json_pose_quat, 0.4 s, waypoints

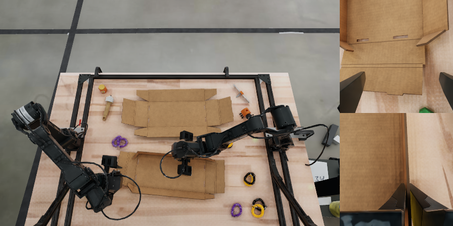R -53 -6 25, 5 59 -81, 100 -8 0, 2. L -158 235 64, 21 -41 -89, -96 9 -27, 80. Camera -301 6 1047, 41 1 -91, 0 -100 -1
{"right": {"position": [-0.053, -0.006, 0.025], "rotation": [0.211, -0.700, -0.644, -0.227], "gripper": 0.002}, "left": {"position": [-0.158, 0.235, 0.064], "rotation": [0.056, 0.634, -0.736, 0.232], "gripper": 0.080}}

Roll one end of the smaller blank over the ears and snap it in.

{"right": {"position": [-0.057, -0.008, 0.023], "rotation": [0.209, -0.699, -0.647, -0.222], "gripper": 0.000}, "left": {"position": [-0.164, 0.258, 0.061], "rotation": [0.139, 0.641, -0.727, 0.205]}}
